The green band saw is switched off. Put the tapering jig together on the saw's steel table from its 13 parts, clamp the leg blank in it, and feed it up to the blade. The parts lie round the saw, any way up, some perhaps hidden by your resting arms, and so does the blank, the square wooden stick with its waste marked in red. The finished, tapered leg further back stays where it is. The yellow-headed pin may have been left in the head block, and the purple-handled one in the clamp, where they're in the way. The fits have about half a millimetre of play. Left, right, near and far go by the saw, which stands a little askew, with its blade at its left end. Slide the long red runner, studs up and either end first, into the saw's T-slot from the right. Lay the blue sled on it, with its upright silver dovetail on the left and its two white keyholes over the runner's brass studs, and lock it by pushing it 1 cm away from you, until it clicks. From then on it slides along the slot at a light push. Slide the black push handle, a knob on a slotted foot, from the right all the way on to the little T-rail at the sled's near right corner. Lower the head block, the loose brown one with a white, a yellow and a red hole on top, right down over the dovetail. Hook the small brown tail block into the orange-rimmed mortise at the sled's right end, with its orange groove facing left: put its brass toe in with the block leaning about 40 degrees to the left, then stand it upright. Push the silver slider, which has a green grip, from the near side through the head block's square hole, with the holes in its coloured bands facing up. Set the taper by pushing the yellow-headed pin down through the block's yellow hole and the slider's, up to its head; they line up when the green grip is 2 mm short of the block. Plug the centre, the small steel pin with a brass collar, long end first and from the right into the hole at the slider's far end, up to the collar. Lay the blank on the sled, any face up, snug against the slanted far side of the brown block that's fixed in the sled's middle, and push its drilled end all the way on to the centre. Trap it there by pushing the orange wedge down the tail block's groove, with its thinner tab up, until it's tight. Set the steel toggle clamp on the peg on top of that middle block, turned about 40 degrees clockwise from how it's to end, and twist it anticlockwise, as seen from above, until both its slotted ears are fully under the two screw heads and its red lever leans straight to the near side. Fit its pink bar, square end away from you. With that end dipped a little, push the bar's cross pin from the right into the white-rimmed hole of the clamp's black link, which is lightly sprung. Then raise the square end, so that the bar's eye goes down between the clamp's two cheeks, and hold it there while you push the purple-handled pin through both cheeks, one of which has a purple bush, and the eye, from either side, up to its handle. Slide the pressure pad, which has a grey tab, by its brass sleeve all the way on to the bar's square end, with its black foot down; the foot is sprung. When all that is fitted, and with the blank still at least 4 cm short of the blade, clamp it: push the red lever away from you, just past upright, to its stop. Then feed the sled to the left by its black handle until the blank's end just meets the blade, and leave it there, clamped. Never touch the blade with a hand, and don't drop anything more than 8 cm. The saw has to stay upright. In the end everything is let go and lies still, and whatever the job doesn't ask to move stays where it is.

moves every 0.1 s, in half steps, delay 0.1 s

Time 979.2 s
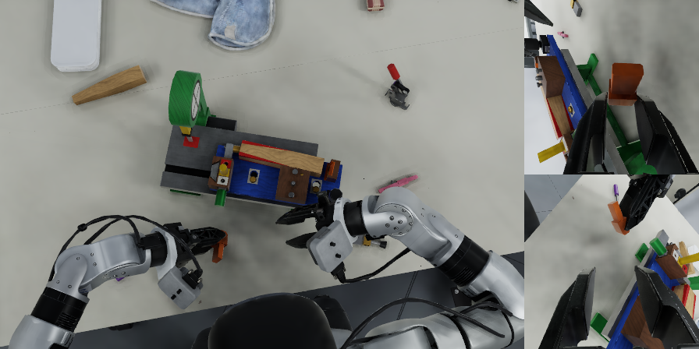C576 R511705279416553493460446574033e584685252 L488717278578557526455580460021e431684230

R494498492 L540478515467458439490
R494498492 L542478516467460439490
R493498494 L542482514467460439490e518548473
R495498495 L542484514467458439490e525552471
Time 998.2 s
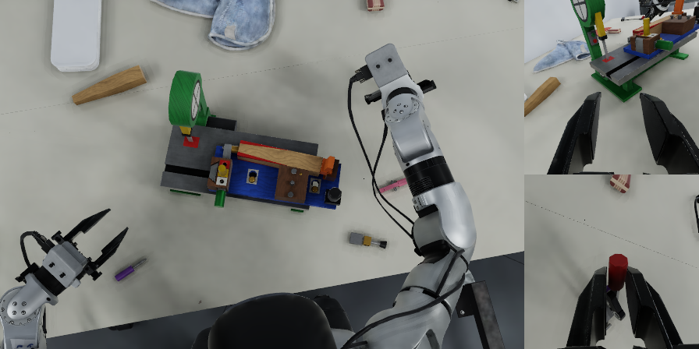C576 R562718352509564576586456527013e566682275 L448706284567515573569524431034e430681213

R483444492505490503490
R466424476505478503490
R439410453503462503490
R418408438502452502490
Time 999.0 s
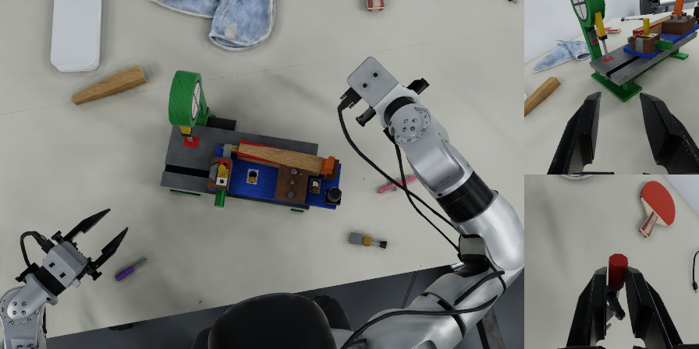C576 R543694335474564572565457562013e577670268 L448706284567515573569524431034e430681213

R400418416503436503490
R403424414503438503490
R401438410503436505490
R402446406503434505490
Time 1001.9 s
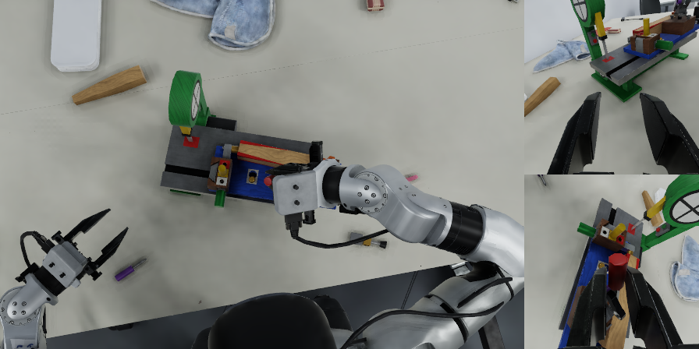C576 R505690297425561525494457590013e579669267 L448706284567515573569524431034e430681213

hold
hold
hold
hold
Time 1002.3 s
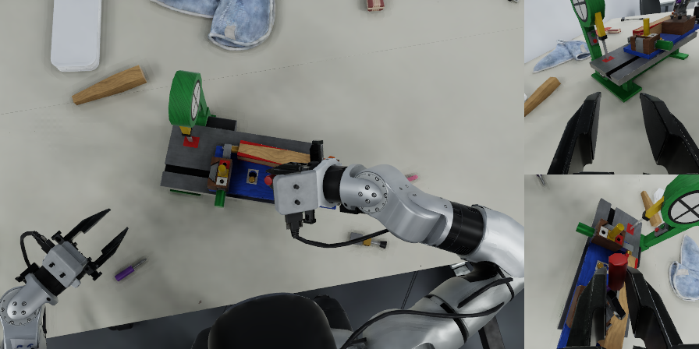C576 R506690297425561525494456590013e579669267 L448706284567515573569524431034e430681213

hold
R500504500
R500508500
R500514498
R500516498
R500518498
R502520498
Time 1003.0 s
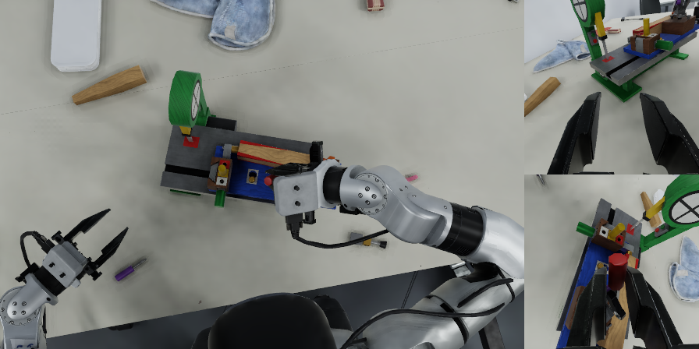C576 R505691297424560525494455589013e579670266 L448706284567515573569524431034e430681213

R502518500
R502510502
R502508500
R502506500
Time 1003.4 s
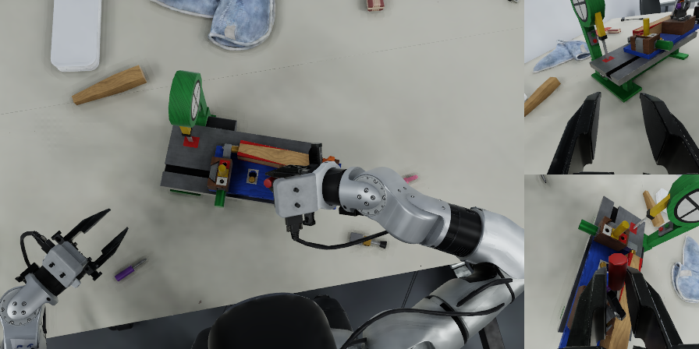C576 R506693297425561525494456590013e579671266 L448706284567515573569524431034e430681213

R502506500
R502506500
R502506500
R502504500
R502504500
R502504500
R502504500
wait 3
R502504498496490499490
R505506495496480499490
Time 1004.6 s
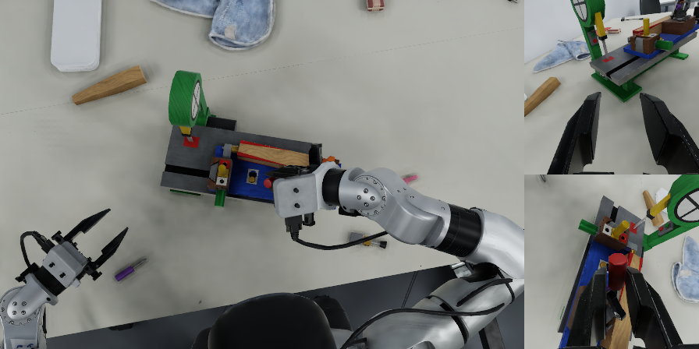C576 R505693297424561524493456590013e579671266 L448706284567515573569524431034e430681213

R506506493496472499490
R506506491498470500490
R506506491498470498490
R508506492498470498490
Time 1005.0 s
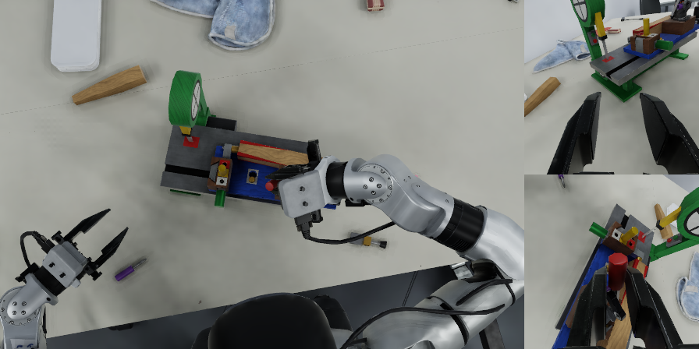C576 R506693295421560509477457587013e579672266 L448706284567515573569524431034e430681213

R508506492498470498490
R508506492498470498490
R508506492498470498490
R510506492498470498490
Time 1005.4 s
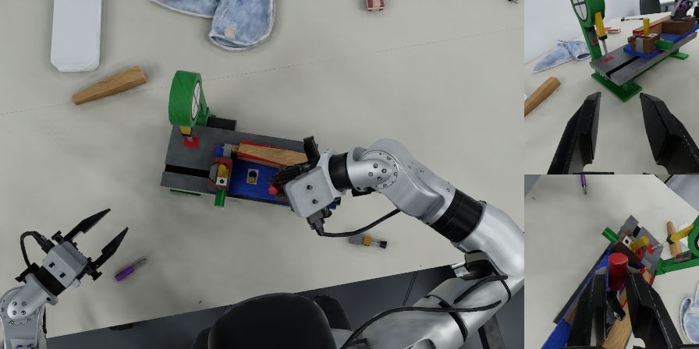C576 R506693294420560494461457582013e578674267 L448706284567515573569524431034e430681213

R507506495498480498490
R506506499500492498490
R504506501
R504506501
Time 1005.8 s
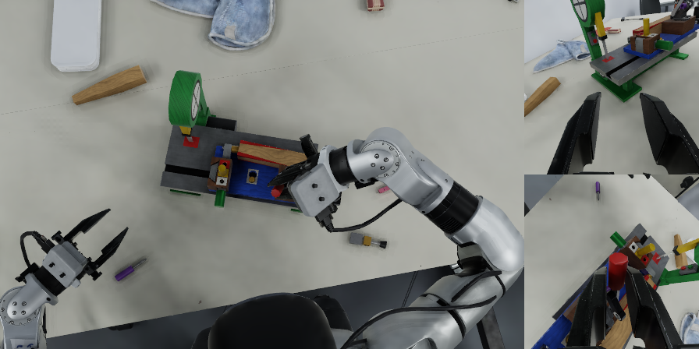C576 R507693293421560487455456578013e577675268 L448706284567515573569524431034e430681213

R504506501
R504506501
R504506501
R504506501
R504506501
R504506501
R504506501
R504506501
R504506501
R506508499498490498490
R509508496500480500490
R510508494500472498490
R512508494500470498490
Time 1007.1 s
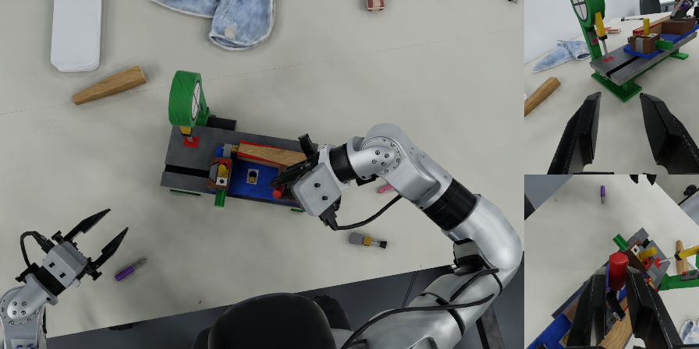C576 R507693293422559480448455573013e575676270 L448706284567515573569524431034e430681213

R512508494499470496490
R512508494499470496490
R511508498501480496490
R508508500500492498490
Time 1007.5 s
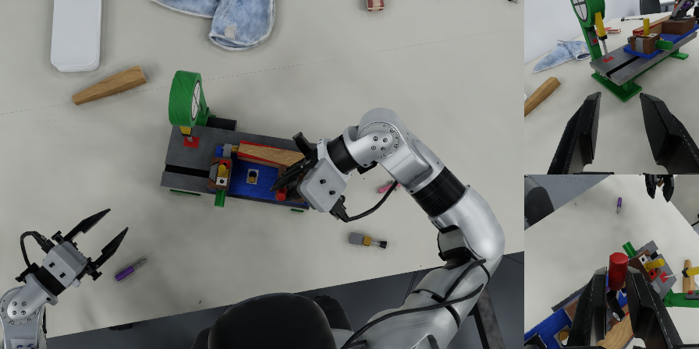C576 R508693291427559467436455562013e572678272 L448706284567515573569524431034e430681213

R506508501
R506508501e504490501
R506508501e504490501
R506508501
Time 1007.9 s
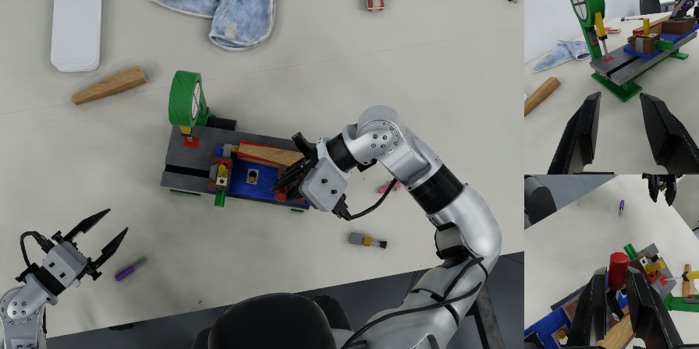C576 R508693291427559467435455561013e571678273 L448706284567515573569524431034e430681213

R506508501
R506508501
R506508501
R506508501
R506508501
R506508501
R506508501
R504506501
R502502500500500500490
R504504501500500500518
R504504501500500500518
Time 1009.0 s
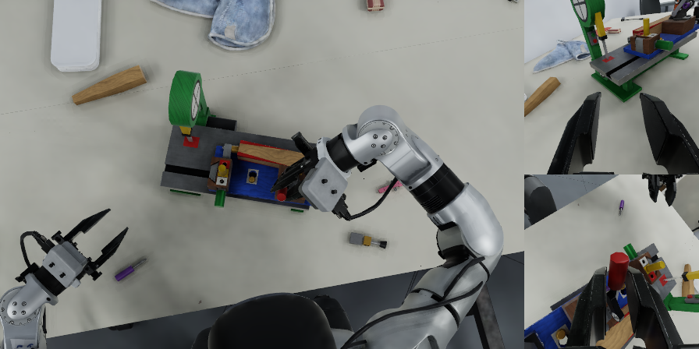C576 R508694292427559467436455562017e572678273 L448706284567515573569524431034e430681213

R503498497500498500513
R497486495503496505500
R497486495503496505500
R497486495501496504500
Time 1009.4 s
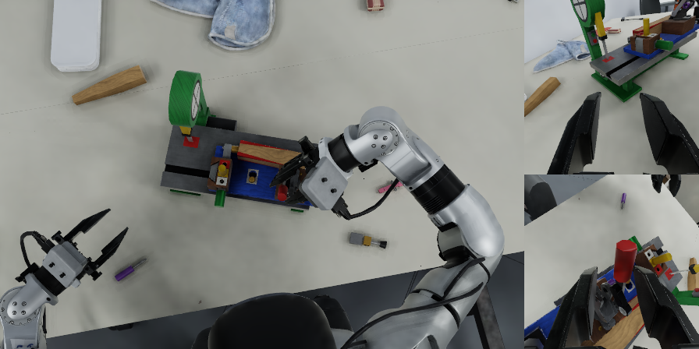C576 R509696292427561468436457563030e572678272 L448706284567515573569524431034e430681213

R497488497
R506486501
R517484506
R522480511e508474500
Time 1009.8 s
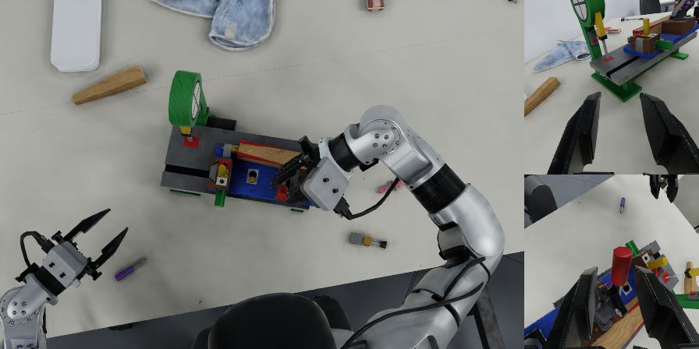C576 R510693292427560467435456562030e572676272 L448706284567515573569524431034e430681213

R524478514e508470500
R545474516500506490500
R565470519498512481500
R598496528501526461500
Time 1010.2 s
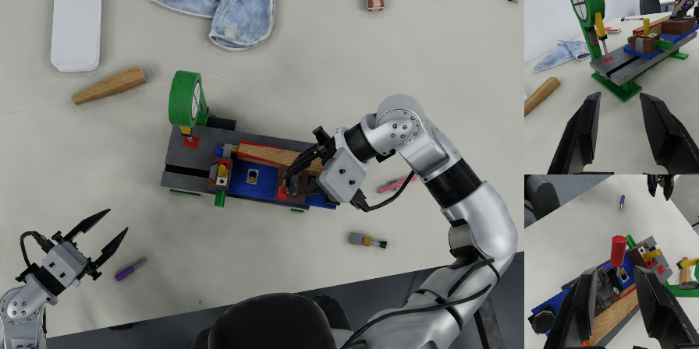C576 R517688295430564470435458563030e575670270 L448706284567515573569524431034e430681213

R616526530502538447500
R624562530504544435500
R623590526503544431500
R616604524503542431500
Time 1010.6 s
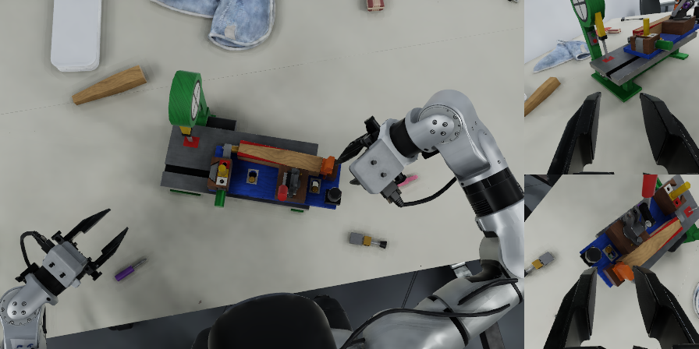C576 R537695300450586487441477577030e580664265 L448706284567515573569524431034e430681213

R614610522505544431500
R608610520505542433494e506494491
R607608518506540438494
R589590514503532449500
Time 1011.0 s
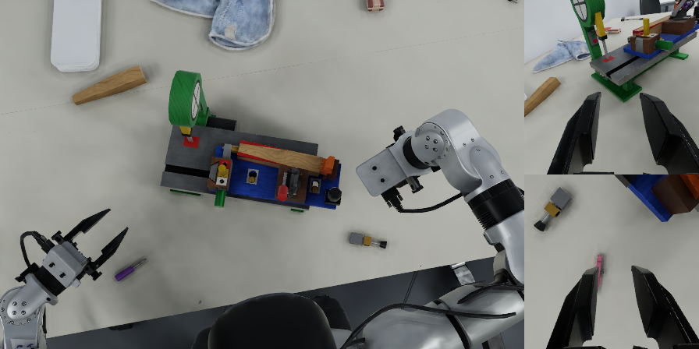C576 R554713304483599499456494589025e582663262 L448706284567515573569524431034e430681213

R574572509503524460500
R544542506501514476500
R526520502501508486500
R514510501499504494500
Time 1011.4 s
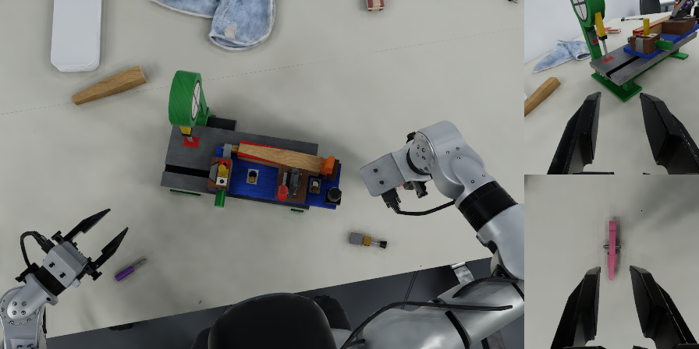C576 R561721305498600501464499593024e581664263 L448706284567515573569524431034e430681213

R511508498
R511506498
R511506498
R508504500
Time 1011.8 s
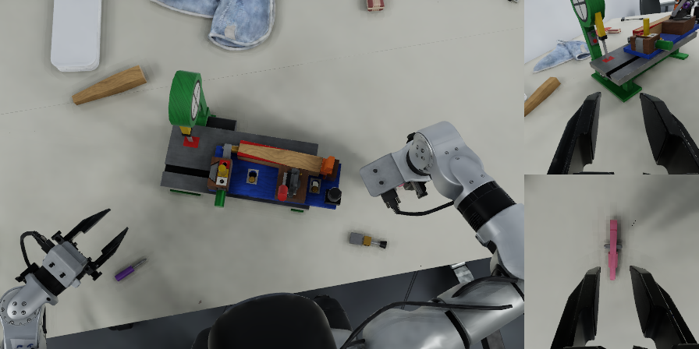C576 R562722305499600500464500593024e581665263 L448706284567515573569524431034e430681213

R506504499
R504502501
hold
hold
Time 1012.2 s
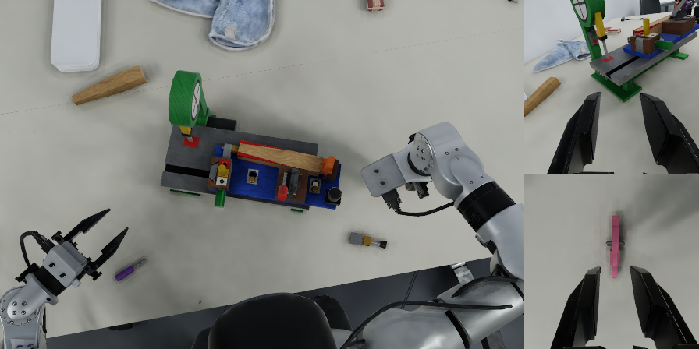C576 R563722305500600500465500594024e581665263 L448706284567515573569524431034e430681213

hold
hold
R500514500
R502522502
R504528501
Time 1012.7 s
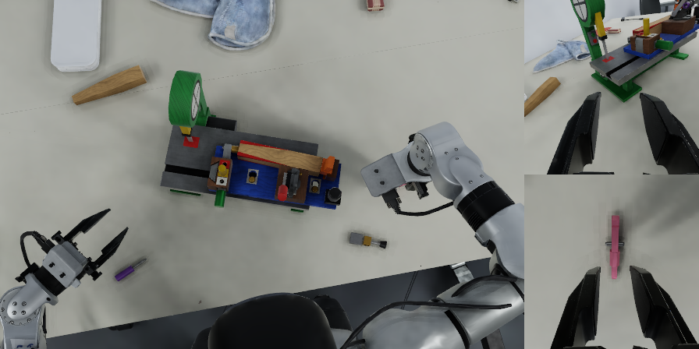C576 R562724305500600500465500594024e581666263 L448706284567515573569524431034e430681213

R505518503
R504514501
R502514500
R500514498
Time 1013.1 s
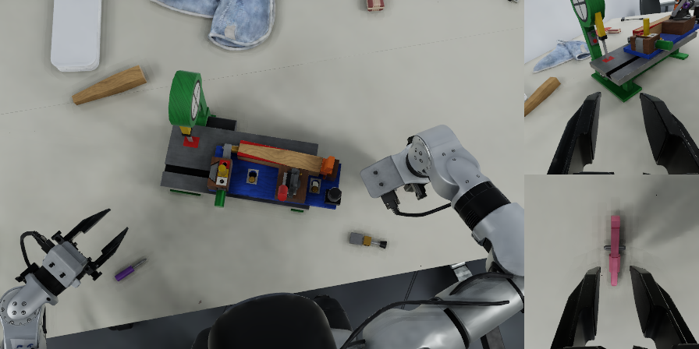C576 R563727305500600500465500594024e581667264 L448706284567515573569524431034e430681213

R500516500
R502516500
R502516500
R502508498500500500475
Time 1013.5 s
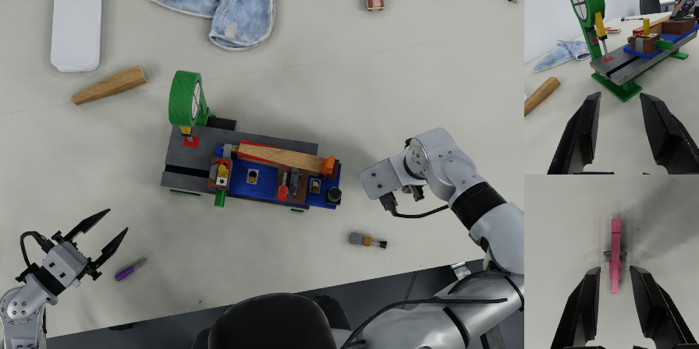C576 R563730306500600500465500594024e581668264 L448706284567515573569524431034e430681213

R502504498500500500475
R502502498500500500490
R502500498500500500490
R502500498500500500490
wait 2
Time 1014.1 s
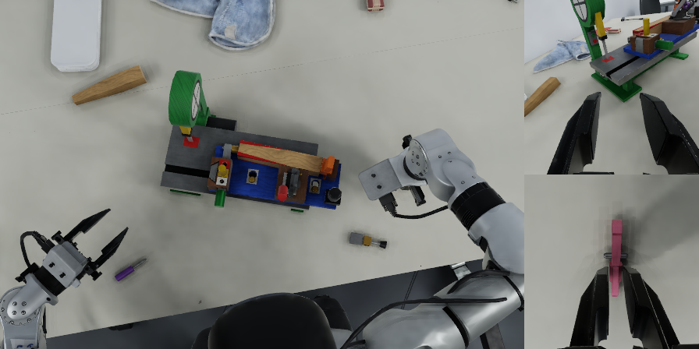C576 R563730306500600500465500594010e581668264 L448706284567515573569524431034e430681213

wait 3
R500492500
R500482500
R500476500
R495470505
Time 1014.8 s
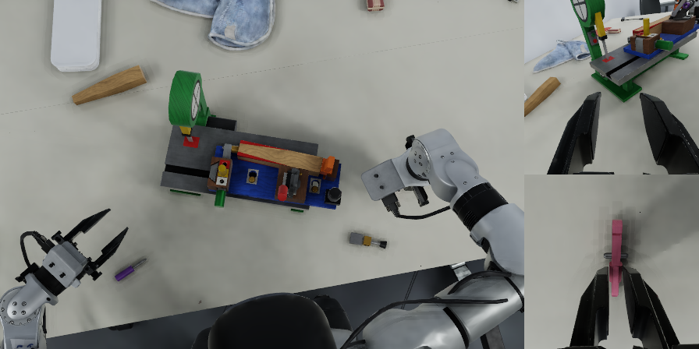C576 R564729305502600500465501594010e581667264 L448706284567515573569524431034e430681213

R485446503503498507490
R478422499502498509490
R461396491503496515490
R446382486503494521490
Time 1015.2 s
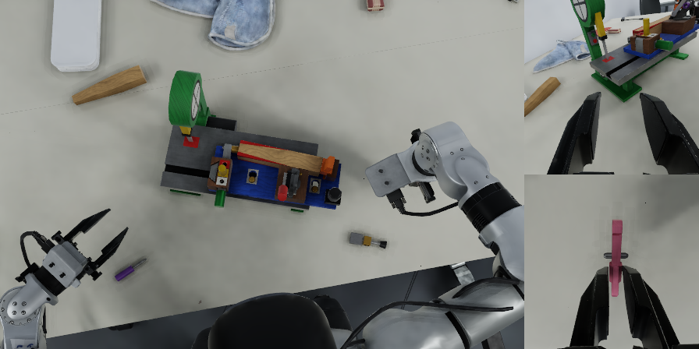C576 R562717305499600501465499594010e582662262 L448706284567515573569524431034e430681213

R429380478502494527490
R416384473503492533490
R403396466502490537490
R398404462503488542490
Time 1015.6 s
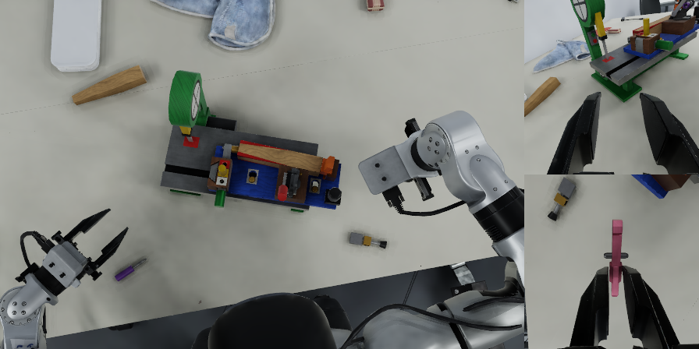C576 R550696301482598503462490592010e583656258 L448706284567515573569524431034e430681213

R387418456502488546490
R382428453503488548490
R376440451503488550490
R372448450503486552490
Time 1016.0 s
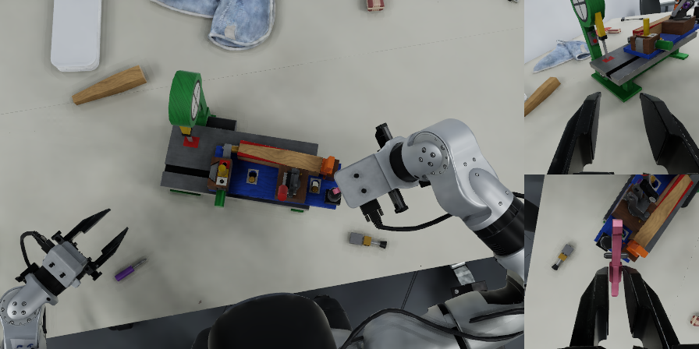C576 R531683293456590504460477589010e582655258 L448706284567515573569524431034e430681213

R368462448502486554490
R367472445504486554490
R367486443504486554490
R369500444504486556490
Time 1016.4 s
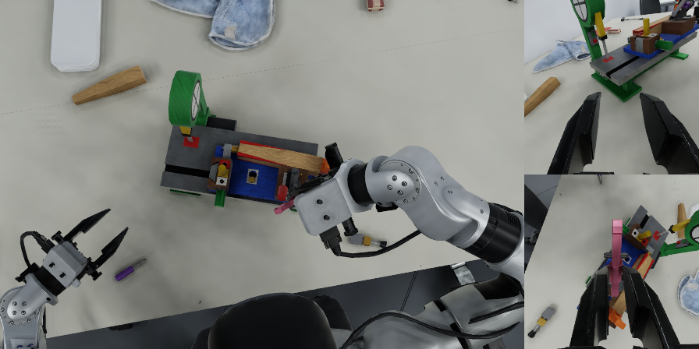C576 R508678284429571501463461584010e580658263 L448706284567515573569524431034e430681213

R377520445504486556490
R381534446506486557490
R400562455507488551490 L521498478506510508500
R416582464510490547490 L545496455513522513500
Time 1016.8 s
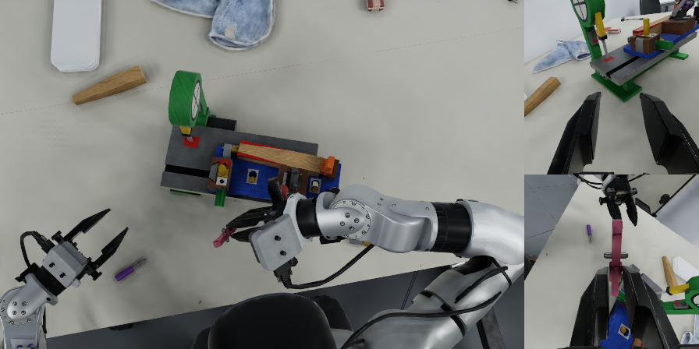C576 R488686275410544494471451582010e574670270 L448706283567515572568524431034e430680213

R446598477512492536490 L570490428527540525500
R465602484514492528490 L583484414536552531500
R485586486512494519490e489574469 L593486415540556534500
R493566486509492512490e492554472 L599490424538554531500
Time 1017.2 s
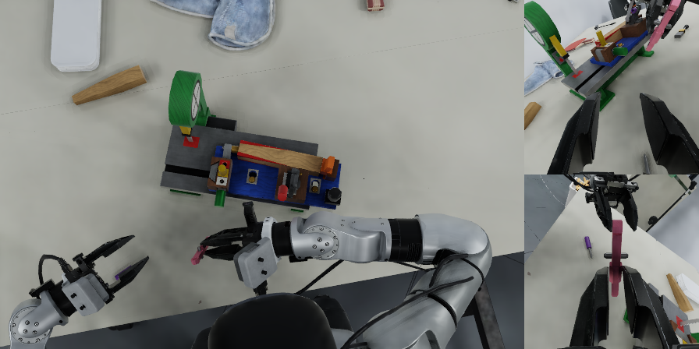C576 R481706272404528494479445581010e570687269 L461705270582517555543546422034e430678210

R496530491506494508490 L587498452526540522485
R494506490505494505490 L572502473517526514485
R494492488501496504490 L541504491506512508492
R494490488499496504490 L519504496
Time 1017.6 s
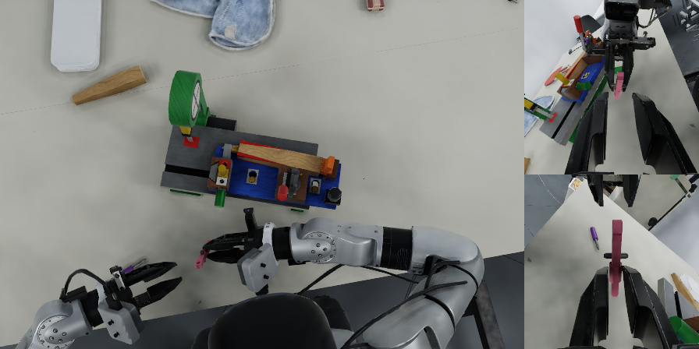C576 R482710272404527494479442579010e570692267 L474704264589520541523560423020e430677209

R494490488499496504490 L504504499
R494490488499496504490
R494492488
R497494493
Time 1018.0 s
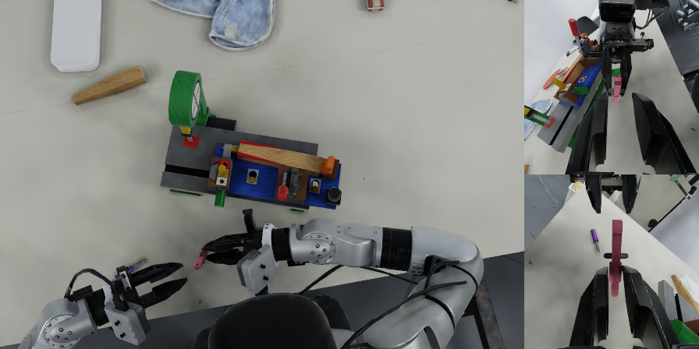C576 R481710272404526493479442579010e569692267 L474705264589520541522560423020e430677209

R499496496
hold
hold
hold
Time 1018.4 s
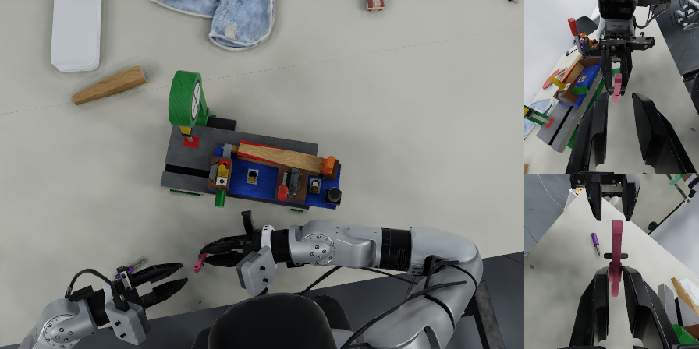C576 R481709271403525493479442579011e569693267 L474705264589520541522559423020e430678209

hold
L511500507501502496500
L518502512501502494500
L522504511499504494500
L519506506
L518506504
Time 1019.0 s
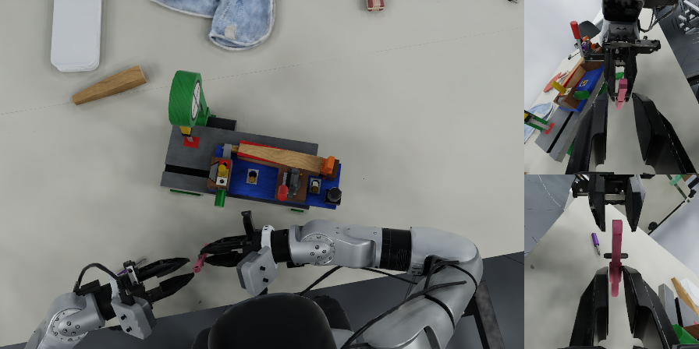C576 R481709271403525493479442579011e569693267 L477705266590517540523559423019e431681210

L514504503
L513502505
L515502505
L515502505
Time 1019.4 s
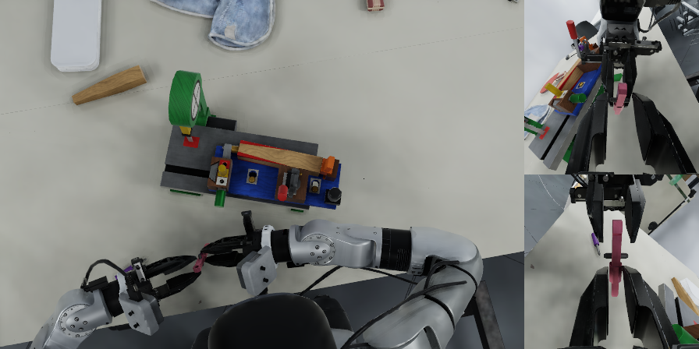C576 R481709271403525493479442579011e569693267 L480706267590517540523559422019e431682210

L510500502500500500480
L504498501500500500480
L502498500500500500493
L502498500500500500494
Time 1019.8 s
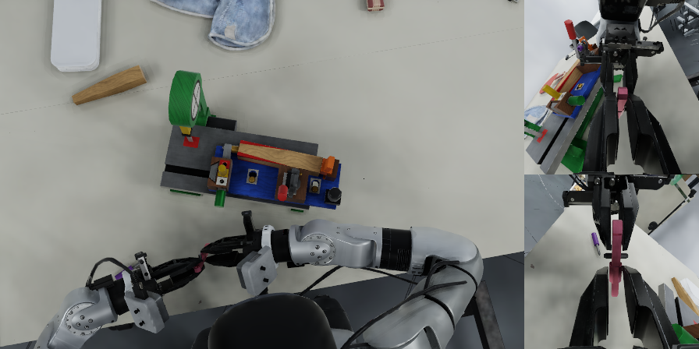C576 R481709271404525493479442578011e569692267 L481706267590517540523559422007e431683211

L502498500500500500494
hold
hold
hold
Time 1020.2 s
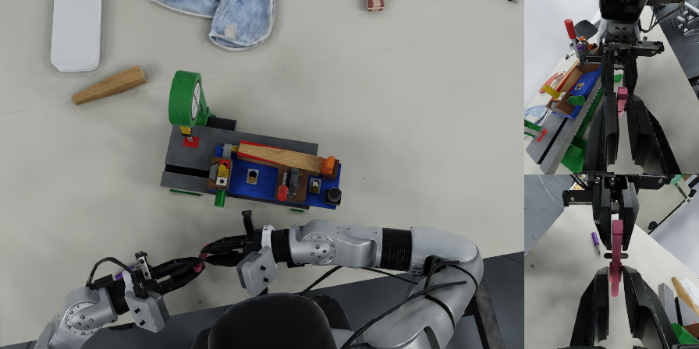C576 R481709271404525493479442578010e569692267 L481706267590518540523558422006e431683211

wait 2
R498500500500500500514
R498500500500500500514
R498500500500500500511
hold
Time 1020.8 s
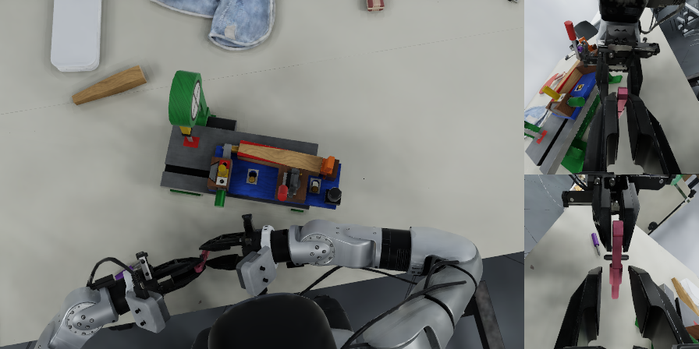C576 R481709271403525493479442579023e569693267 L481706267590517540523558422006e431683211

hold
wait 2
R508498502
R514496501
R518494500
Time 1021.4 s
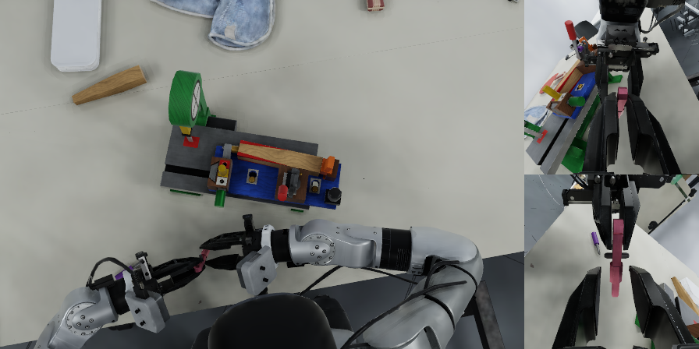C576 R482709271404526493478441578023e570692267 L481706267590517540523558422006e431683211

R518494500
R518496502
R518494502
R514496501
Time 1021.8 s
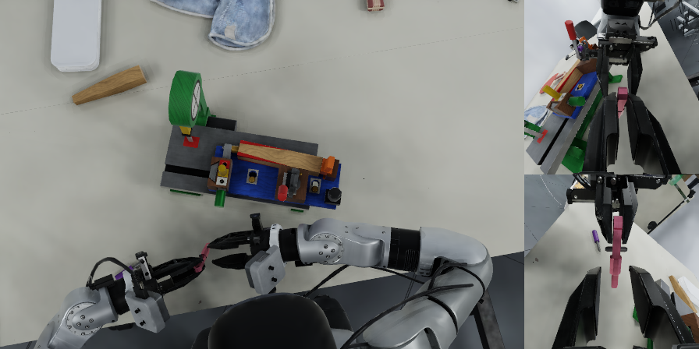C576 R485708271404526493478441578023e572690266 L481706267590517540523559422006e431683211

R508498500
hold
hold
hold
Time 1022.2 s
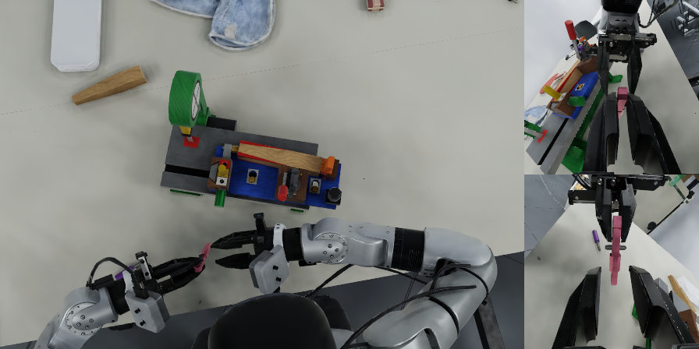C576 R486708271404525493478441578023e573690265 L481706267590517540523559422006e431683211

hold
hold
hold
hold
R536496504
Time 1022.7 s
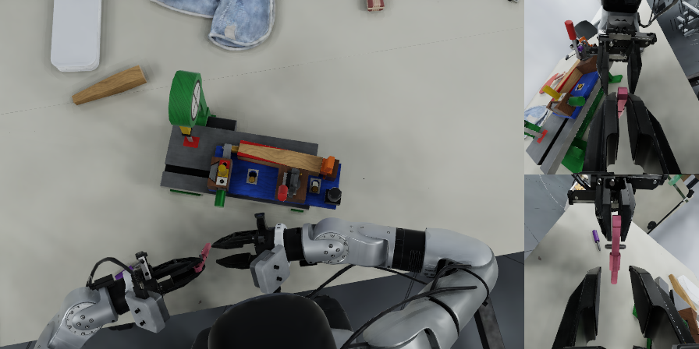C576 R486708271404525493479441578023e575688264 L481706267590517540523558422006e431683211

R570490506
R607482508 L527500514498488489494
R619474507501496506500 L557502529497474479494
R612490523501496506500 L582508543493460468494
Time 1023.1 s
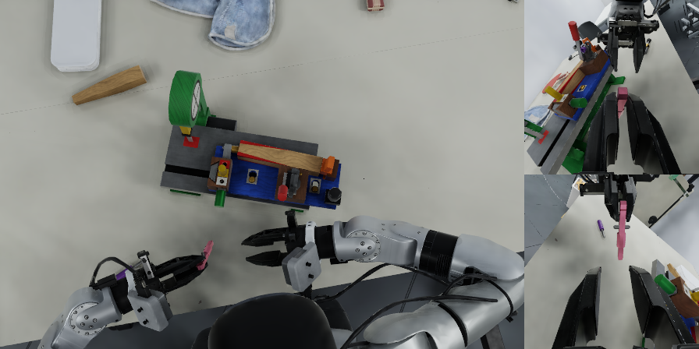C576 R503708273404528493478442579023e582681259 L485705270588511546533557424006e433688210

R594502536502498509500 L589512551491452465494
R550506534505516505500 L576512546492460472494
R517504522508536502500 L561512538494472482494
R486504517511550498500 L535510518495488493494
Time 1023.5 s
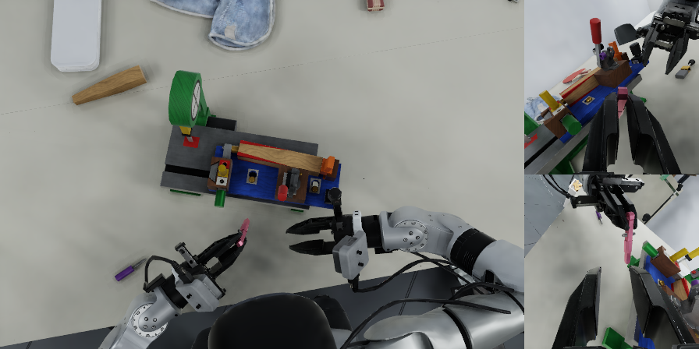C576 R515707277403524502487441580023e585675255 L498706279574496567562544435006e440700209

R475510521513558497500 L520508502
R468512525513548497500e504526482 L510504494
R466514525511536496500e496546489 L507500495
R477508519509520498500 L507498495
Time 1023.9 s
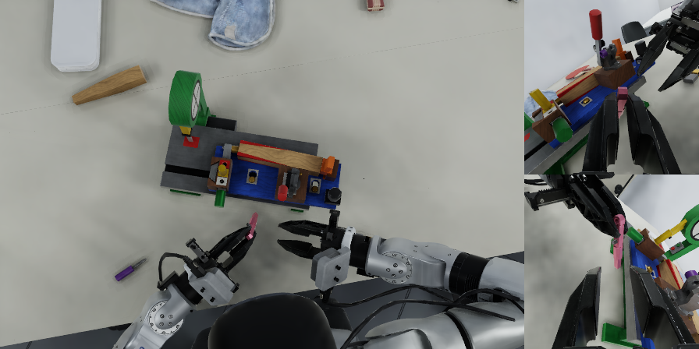C576 R509709280408523531510438577023e587675252 L500707280573497569563543435006e443703210

R493508511505510495500 L507498495
R502504502505502497500 L505498495
L503498497
hold
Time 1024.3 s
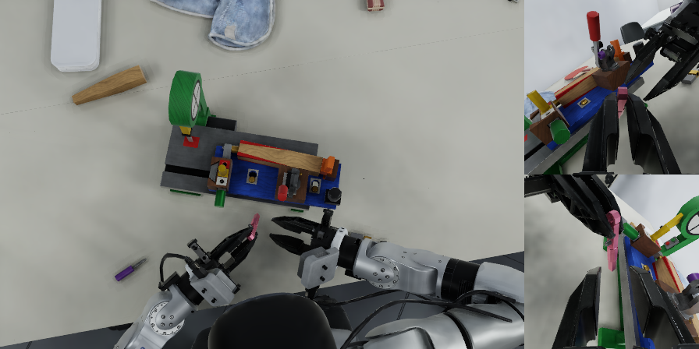C576 R508709281409523535512436576023e586679251 L500707280573497568563543435006e443703210

hold
hold
hold
R489508504
